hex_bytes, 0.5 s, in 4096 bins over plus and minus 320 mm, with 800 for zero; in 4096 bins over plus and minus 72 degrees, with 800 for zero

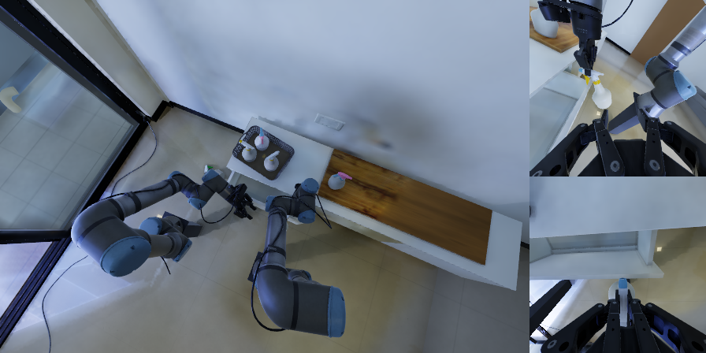R 142 1153 109, -19 95 -26, 89 5 -45, 14. L -68 1072 87, 68 48 -55, -28 -53 -80, 60. Camera 1640, 0 96 26, 100 0 0

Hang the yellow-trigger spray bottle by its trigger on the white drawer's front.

81880080E7DA8127F4FE980080080080080080050F
